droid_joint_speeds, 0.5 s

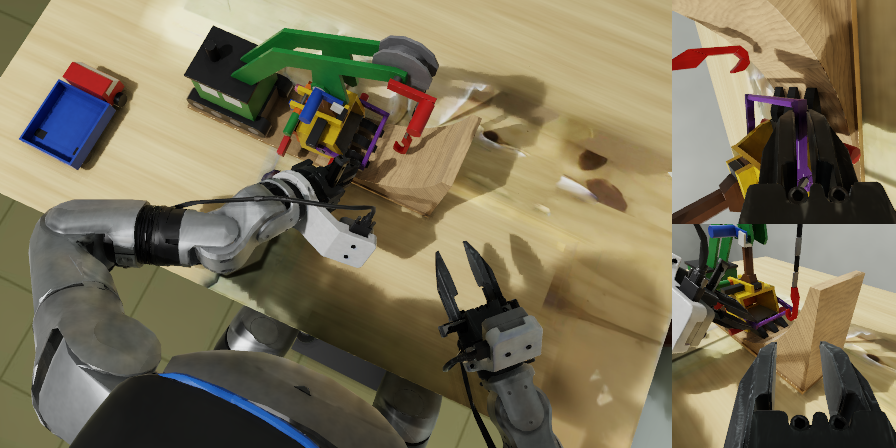R joints 2 -56 47 -11 37 -34 4, 244 -86 132, 71 71 -2, 71 -71 3, 29. L joints -31 52 -64 -28 29 47 -21, 310 68 61, 74 -33 -59, -59 12 -80, 8. Camera 107 -5 712, 19 9 -98, 43 -90 0

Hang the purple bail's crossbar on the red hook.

[0.00, 0.00, 0.00, 0.00, 0.00, 0.00, 0.00, 0.65, 0.34, 0.08, 0.43, 0.22, -0.53, -0.79, 0.42, 1.00]
